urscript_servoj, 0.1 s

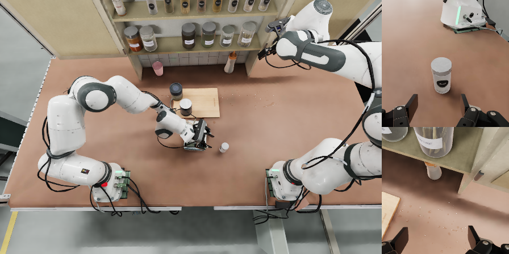R joints 50 -4 -38 -121 1 136 -10, 601 -393 340, 32 12 -94, 36 -93 1, 84. L joints -15 49 -41 -131 52 203 14, 177 -92 102, -22 -77 -60, -96 28 -1, 65. Camera -92 24 1048, 36 1 -93, -1 -100 -1
servoj([0.8657, -0.0716, -0.6649, -2.1080, 0.0242, 2.3817, -0.1801]) # right
rq_move(1) # right
servoj([-0.2654, 0.8486, -0.7118, -2.2817, 0.9127, 3.5412, 0.2434]) # left
rq_move(58) # left

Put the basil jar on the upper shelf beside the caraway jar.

rq_move(0) # right
servoj([-0.2048, 0.9114, -0.7719, -2.2620, 0.9624, 3.5355, 0.2537]) # left
